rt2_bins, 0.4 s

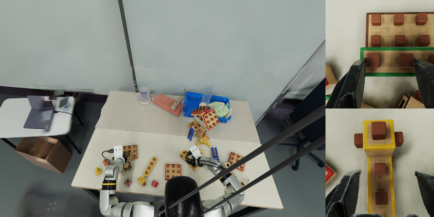R 340 -114 42, 50 40 -77, 63 -77 1, 57. L 330 314 63, 69 14 -71, 18 -98 -2, 45. Camera -103 78 1016, 66 -1 -75, 2 -100 3

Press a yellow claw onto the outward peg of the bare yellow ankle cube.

0 99 94 133 125 118 110 83 128 128 128 128 128 128 255
